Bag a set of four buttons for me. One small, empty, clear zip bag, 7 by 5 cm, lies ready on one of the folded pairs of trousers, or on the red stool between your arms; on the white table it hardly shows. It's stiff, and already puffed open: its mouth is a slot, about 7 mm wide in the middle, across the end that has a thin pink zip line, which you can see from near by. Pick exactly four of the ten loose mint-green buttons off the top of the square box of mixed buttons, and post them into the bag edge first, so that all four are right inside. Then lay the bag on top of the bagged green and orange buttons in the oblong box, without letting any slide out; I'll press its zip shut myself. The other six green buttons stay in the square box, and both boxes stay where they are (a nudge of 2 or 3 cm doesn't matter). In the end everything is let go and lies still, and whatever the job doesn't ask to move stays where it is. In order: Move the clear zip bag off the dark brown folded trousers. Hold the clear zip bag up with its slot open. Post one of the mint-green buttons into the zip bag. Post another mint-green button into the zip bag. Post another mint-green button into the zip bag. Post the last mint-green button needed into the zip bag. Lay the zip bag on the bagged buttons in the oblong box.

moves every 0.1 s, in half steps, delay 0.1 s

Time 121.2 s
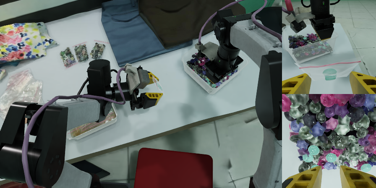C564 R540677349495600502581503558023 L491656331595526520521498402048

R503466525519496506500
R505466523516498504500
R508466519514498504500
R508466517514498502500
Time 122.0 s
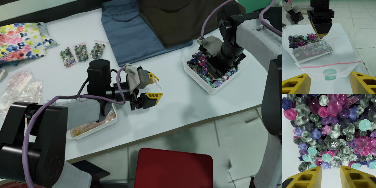C564 R540672352492599510580501560023 L491656331595526520521498402048

hold
hold
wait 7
R496514498
R495524493498496500500
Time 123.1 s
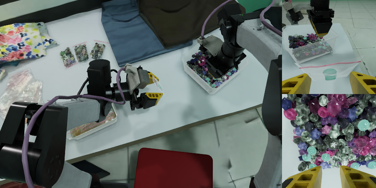C564 R540672352492599510580500560023 L491656331595526520521498402048

R493534489
R492536485496494500500
R489534487498492500500
R491530491498492500500
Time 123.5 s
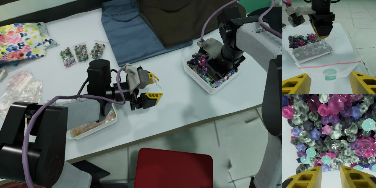C564 R540675351492599510579500561023 L491656331595526520521498402048

R491530491498494500500
R489526493498494500500
R491528491
R491526491
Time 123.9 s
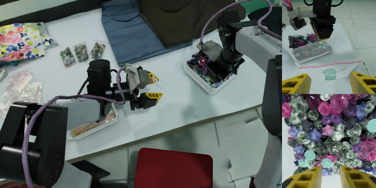C564 R540677351492599511579500562023 L491656331595526520521498402048

R491526491
R491526491496496500500
R491524489494496499500
R491522489494496499500
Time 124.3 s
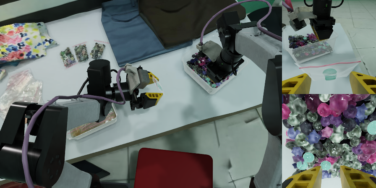C564 R540678351492599512578499562023 L491656331595526520521498402048

R491522489494496499500
R491522487494496499500
R491522487494496499500
R491520487494498499500
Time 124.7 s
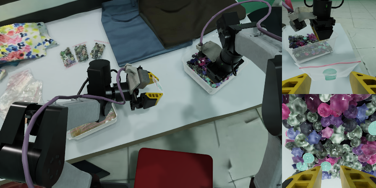C564 R540679351492599511578499563023 L491656331595526520521498402048

R493514493
R496508496
hold
hold
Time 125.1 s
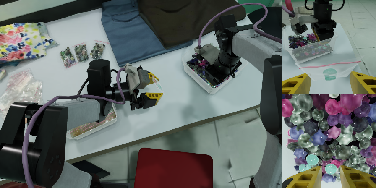C564 R539680350492599510577500563022 L491656331595526520521498402048

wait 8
R500502498
R502502496
R502504496
R502506496
R502506496
R502504496
R502504496498500500495
R502504496498500500495
R503504494498500500494
R503504494498500500494
R503504494498500500494
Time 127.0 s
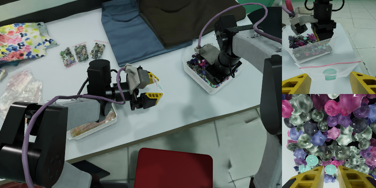C564 R539680350492599510577500563015 L491656331595526520521498402048

R503504494498500500495
R503504494498500500495
R503504494496500500495
R503504494496500500495
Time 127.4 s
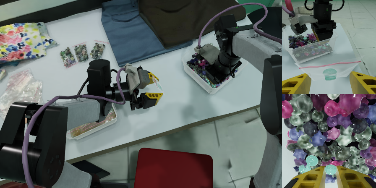C564 R539680350492599510577500563013 L491656331595526520521498402048

R501486494495510505507
R498468496495520511500
R497454494494534517500
R493442495493544523500
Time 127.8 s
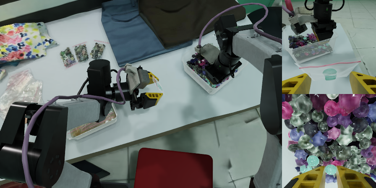C564 R538680349489599508581504559013 L491656331595526520521498402048

R492430501495550528500
R493416509499554528500
R491408511498556530500
R487402507498556530500
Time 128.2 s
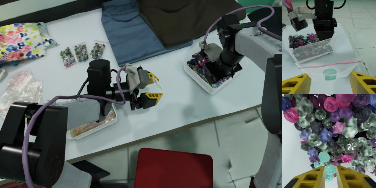C564 R536677347480598504591518538013 L491656331595526520521498402048

R483398506497556530500
R479394506496554532500
R477396507496554532500
R475398505494554532500
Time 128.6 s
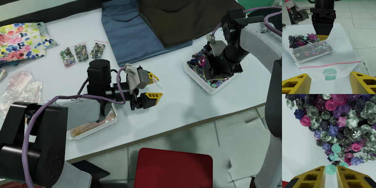C564 R532671346468595503594531512013 L491656331595526520521498402048

R473398503492554531500
R471398503492552531500
R470400502490550533500
R468400500488550533500
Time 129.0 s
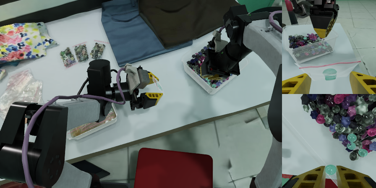C564 R528665344457590502589543486013 L491656331595526520521498402048

R466402500486548533500
R464402498484548532500
R462402498484546532500
R460404497482544532500
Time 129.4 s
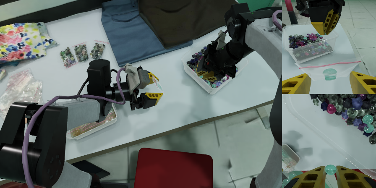C564 R523659342446584501577550459013 L491656331595526520521498402048

R456406495480542532500
R453408492478538532500
R451410488474536531500
R451410488474536531500
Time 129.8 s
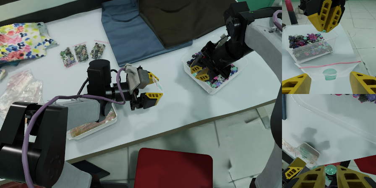C564 R516654340436576499560550437013 L491656331595526520521498402048

R451410486472534531500
R451408486470534531500
R452412484468530531500
R453416484466530530500
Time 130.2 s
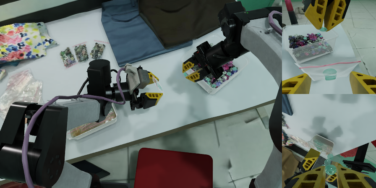C564 R509649338426568495543541420013 L491656331595526520521498402048

R454418483464526530500
R452418482462524530500
R450420482460522530500
R450424482459520527500
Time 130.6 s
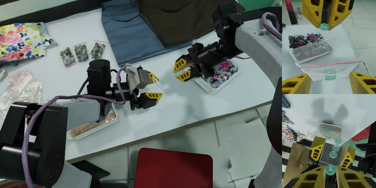C564 R502645335418557490529525407013 L491656331595526520521498402048

R452430484461518526500
R453438484461516524500
R469448492474512519500
R475458493478508518500
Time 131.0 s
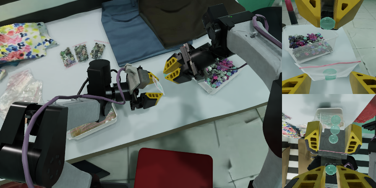C564 R494641332413547485520506402013 L491656331595526520521498402048

R476464495478508516500
R476474495484504512500
R478482495491500509500
R482486500499498508500
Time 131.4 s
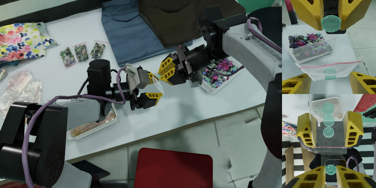C564 R491640331411542483518497402013 L491656331595526520521498402048

R486488500501498506500
R488488501503498506500
R488490501503496506500
R490488501504498504500
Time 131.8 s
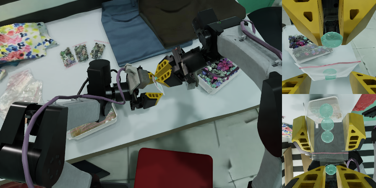C564 R489642330411541481519496402013 L491656331595526520521498402048

R494484501505498505500
R496482502505498505500
R496482502505500505500
R498482502506500503500
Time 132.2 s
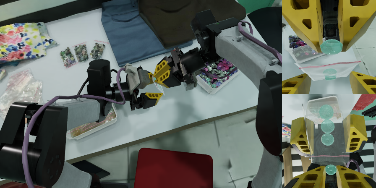C564 R488642330411540480520496402013 L491656331595526520521498402048

R498482502506500503500
R500482502
R500482502
R500482502
R500482502
R500484502
R500484502
R500484500
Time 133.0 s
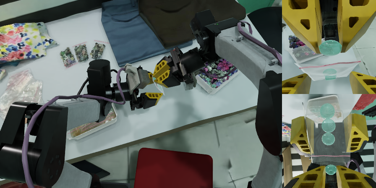C564 R488642331411540480520497402013 L491656331595526520521498402048

R500488500
R500492500
hold
hold
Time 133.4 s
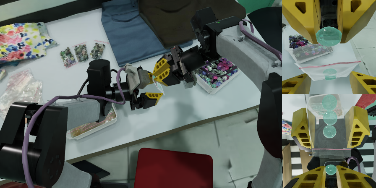C564 R488640331410540481520499402013 L491656331595526520521498402048

hold
R496504498
R492508497498498500500
R492508497
R496508500
R500506502
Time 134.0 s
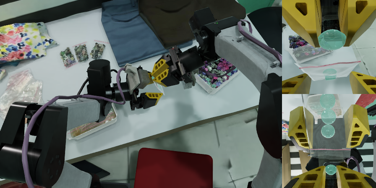C564 R487640330410540480521498402013 L491656331595526520521498402048

R500506502
R500508502
R500506504
R500508504
R500506502
R500506502
R500506502
R500506502
R500506502
R500506502
R502510502
R502514500
R502516500
R502516500
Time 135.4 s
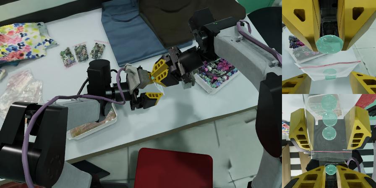C564 R487640331410540480521499402013 L491656331595526520521498402048

R502516498
R502516496
R503516494496500500514
R503516494496500500508
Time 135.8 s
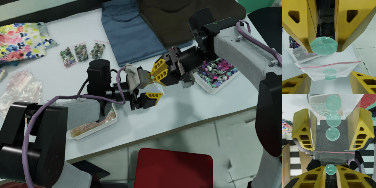C564 R487641331410540481521500402018 L491656331595526520521498402048

R503514494
R503514494
R502512496
R502506498
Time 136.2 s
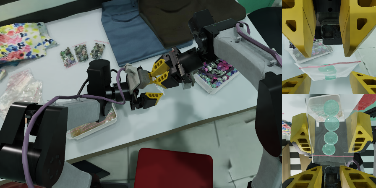C564 R487642331410539480521499402022 L491656331595526520521498402048

R502504498
R502504498
R502504498
R502504500
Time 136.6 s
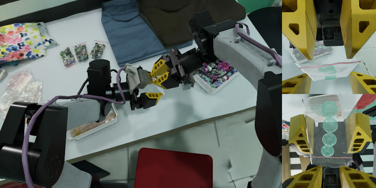C564 R487642330410539480521498402022 L491656331595526520521498402048

R502504500
R502504500
hold
hold
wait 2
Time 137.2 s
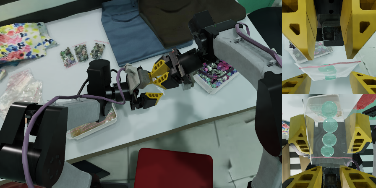C564 R487642330410539480521499402022 L491656331595526520521498402048

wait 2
R522482505502506486500
R541462509505512476500
R567450516508518467500 L486498498492492503500
R584440520512524463500 L474496495481482508500
R571436512515518472500 L472496495479482508500
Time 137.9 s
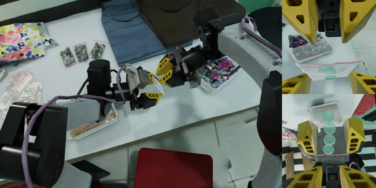C564 R494641333415551485514494401022 L490655331594526521522497403048

R566434508515516474500 L462504494470474513500
R564440507515516474500 L455520491458468515500
R563446509513516475500 L447524488452462518500
R561446509515516478500 L445524486449460520500
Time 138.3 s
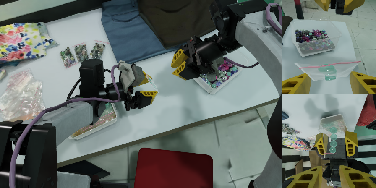C564 R504637335423563493505496400022 L485652331590533529534488407048

R540450503514510486500 L444528483445460520500
R520456498513506491500 L441530485445460522500
R508458497512502497500 L441526487445460522500
R504458500512502499500 L441516489449462522500
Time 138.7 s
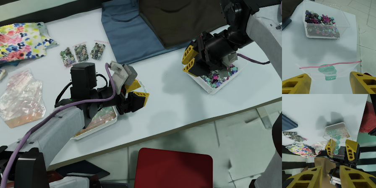C564 R509636335427569496502495400022 L478654328581547535551472419048

R502456502514502502500 L441512487449462520500
R502456502514502502500 L439514485449462522500
R500462502512502503500 L438516481449462522500
R500474502510502503500 L438514479449462522500
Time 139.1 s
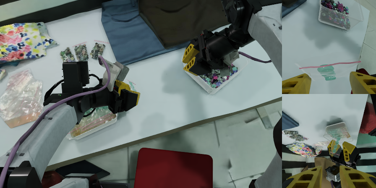C564 R509632335427569499501500400022 L470654328571561536566461436048

R500488502 L436512478449462524500
L436510476451462524500
R500504504 L437510474451464524500
R500504504 L435516472449464524500
